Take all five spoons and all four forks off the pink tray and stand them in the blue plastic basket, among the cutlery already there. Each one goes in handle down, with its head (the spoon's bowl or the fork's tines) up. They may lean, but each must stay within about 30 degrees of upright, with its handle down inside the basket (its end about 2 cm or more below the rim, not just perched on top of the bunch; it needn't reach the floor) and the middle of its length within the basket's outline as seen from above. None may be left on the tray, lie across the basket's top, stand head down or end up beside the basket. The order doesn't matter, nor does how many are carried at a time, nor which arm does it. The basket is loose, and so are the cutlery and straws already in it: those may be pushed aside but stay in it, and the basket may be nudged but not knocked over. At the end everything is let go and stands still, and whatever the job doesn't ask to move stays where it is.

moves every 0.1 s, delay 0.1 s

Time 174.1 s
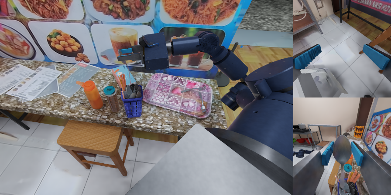C549 R476572362401512498498499600037e605606354 L336712255449566555575503566091e422638165 E458550

R504504506498500505490
R504504506498500505490
R505504507499500505490
R505504507499500505490
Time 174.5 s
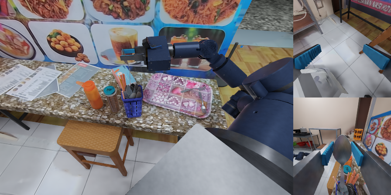C549 R477573365400505498498500600037e606612348 L336712255449566555575503566091e422638165 E458550

R504504506498500504490
R504505505498500504490
R503506503
R501509500
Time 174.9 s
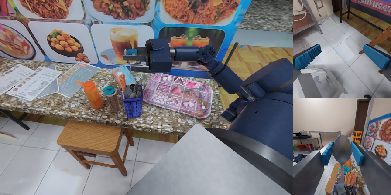C549 R479575368400499498498501600037e605617342 L336712255449566555575503566091e422638165 E458550

R500509500
R500509500
R500509500
R500509499
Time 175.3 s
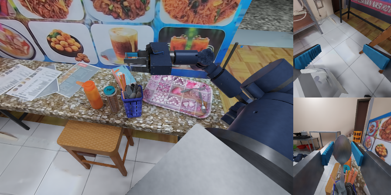C549 R479578368400498498498501600037e605620339 L336712255449566555575503566091e422638165 E458550

R500509499
R500510500
R500509500
R500509500
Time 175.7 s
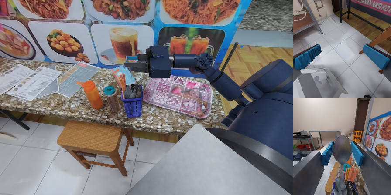C549 R479582368400498498498501600037e605622336 L336712255449566555575503566091e422638165 E458550

R500509500
R500509500
R500509500
R500510499
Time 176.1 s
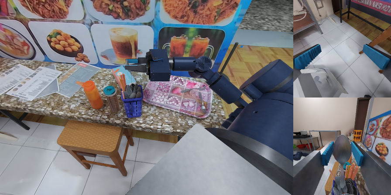C549 R479586368400498498498501600037e604623333 L336712255449566555575503566091e422638165 E458550

R500509499
R500509500
R500509500
R500509500
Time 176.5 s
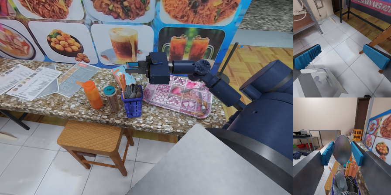C549 R479590368400499498498501600037e604625331 L336712255449566555575503566091e422638165 E458550

R500509500
R500509500
R500509499
R500509499
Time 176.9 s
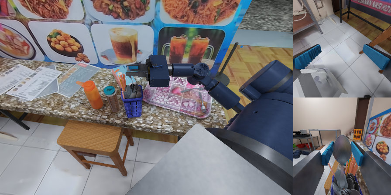C549 R479594368400499498498501600037e603626328 L336712255449566555575503566091e422638165 E458550

R500509500
R500509500
R500509500
R500509500
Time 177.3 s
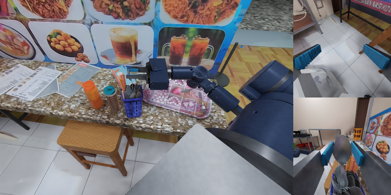C549 R479598367400499498498501600037e602628325 L336712255449566555575503566091e422638165 E458550

R500509500
R500510500
R500509500
R500509500
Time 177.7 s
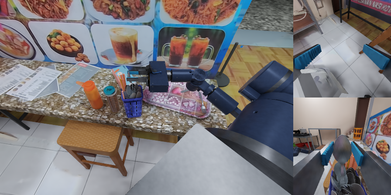C549 R479601368400499499499501600037e602629323 L336712255449566555575503566091e422638165 E458550

R500509500
R500509500499500499490
R500510500
R500510500
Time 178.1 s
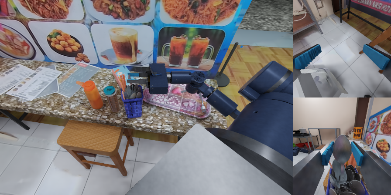C549 R479605368400499499499501600037e601630321 L336712255449566555575503566091e422638165 E458550

R500509499
R500509500499500499490
R500509500
R500510500
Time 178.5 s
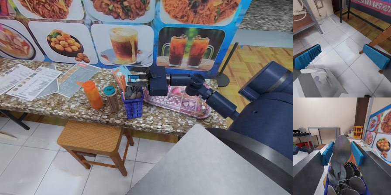C549 R479608368400499499499502600037e600630320 L336712255449566555575503566091e422638165 E458550

R500510500
R500509500
R500506500
R500505499
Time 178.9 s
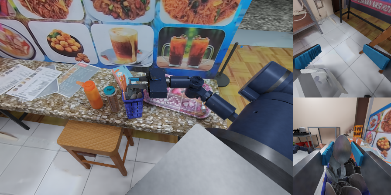C549 R479612368400500499499502600037e600631318 L336712255449566555575503566091e422638165 E458550

R500507499
R500507500
R500505500
R500505500499500499490
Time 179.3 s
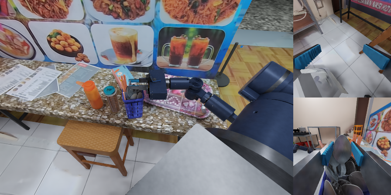C549 R479614368400499499499502600037e599632317 L336712255449566555575503566091e422638165 E458550

R500506500
R500506499
R500505499
R500504500
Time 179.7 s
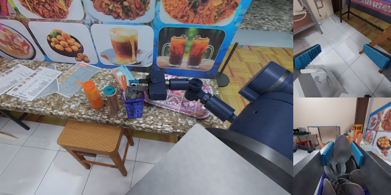C549 R479616368400500499499502600037e599632317 L336712255449566555575503566091e422638165 E458550

R500504500
R500504500
R500504500
R500504499
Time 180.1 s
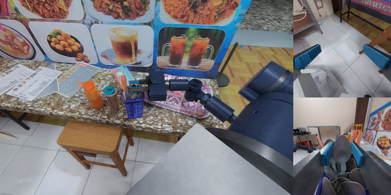C549 R479617368400500499499502600037e599632316 L336712255449566555575503566091e422638165 E458550

R500503499
R500503500
R500504500
R500504500
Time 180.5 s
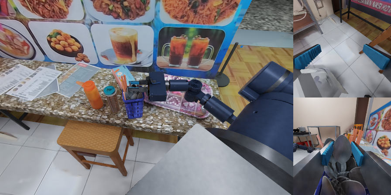C549 R479618368400500499499502600037e598632316 L336712255449566555575503566091e422638165 E458550

R500504499
R500504499
R500505500
R500505500
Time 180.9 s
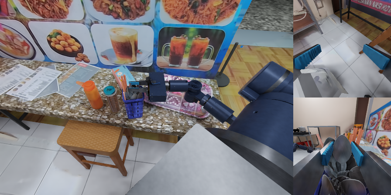C549 R479618368400499499499502600037e598632316 L336712255449566555575503566091e422638165 E458550

R500500500
R500500500
hold
hold
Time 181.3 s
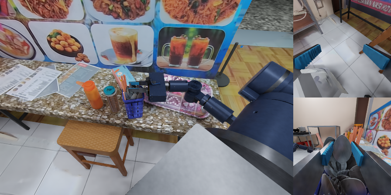C549 R479619369400500499499502600037e598632316 L336712255449566555575503566091e422638165 E458550

hold
R500501500500500500514
R500501500500500500511
R500502500500500500507
hold
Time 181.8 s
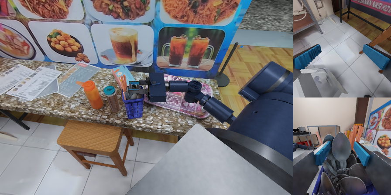C549 R479619369400500499499503600049e598632316 L336712255449566555575503566091e422638165 E458550

hold
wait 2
R503496500
R506492500
R510488500500500498500
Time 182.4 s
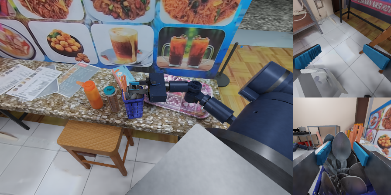C549 R480619368400500499499503600048e599632316 L336712255449566555575503566091e422638165 E458550

R512485501
R517481505501500493500
R522478507500500487500
R522481510502500484500
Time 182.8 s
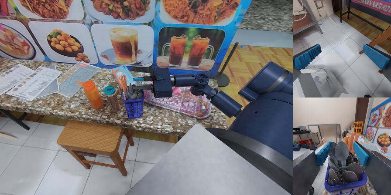C549 R486612369400508498499505600048e607627322 L336712255449566555575503566091e422638165 E458550

R520484510502500484500
R519485510502500484500
R519485510502500483500
R517486509502500485500
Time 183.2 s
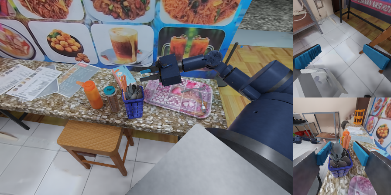C549 R494605373405531499500504600048e619611338 L336712255449566555575503566091e422638165 E458550

R515488509502500488500
R510492506501500492500
R507493504501500495500
R504497501
